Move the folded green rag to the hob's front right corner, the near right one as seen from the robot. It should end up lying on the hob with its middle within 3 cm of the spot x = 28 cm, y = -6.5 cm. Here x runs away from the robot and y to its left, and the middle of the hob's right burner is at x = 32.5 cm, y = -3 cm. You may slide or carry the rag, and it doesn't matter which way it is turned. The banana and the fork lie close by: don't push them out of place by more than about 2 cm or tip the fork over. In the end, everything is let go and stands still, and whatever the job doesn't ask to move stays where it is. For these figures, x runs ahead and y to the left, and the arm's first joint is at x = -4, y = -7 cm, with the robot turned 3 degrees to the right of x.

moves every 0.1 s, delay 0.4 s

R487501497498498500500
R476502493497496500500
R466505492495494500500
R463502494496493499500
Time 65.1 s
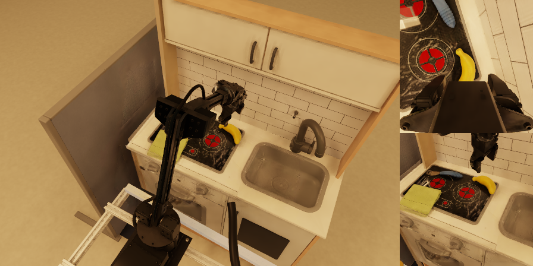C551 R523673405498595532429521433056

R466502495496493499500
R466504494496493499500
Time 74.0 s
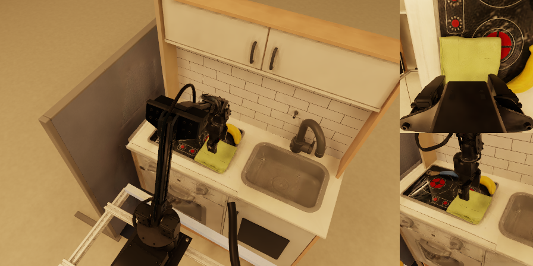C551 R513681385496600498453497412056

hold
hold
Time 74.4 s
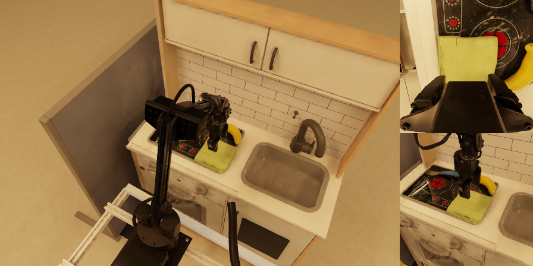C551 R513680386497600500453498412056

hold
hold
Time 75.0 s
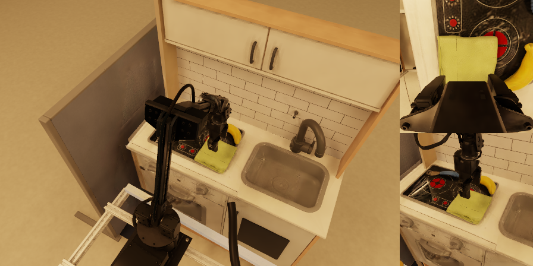C551 R513680386497600500453499412056

hold
hold
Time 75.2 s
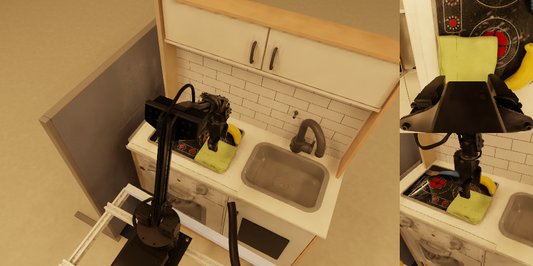C551 R513680386497600500453499412056

done
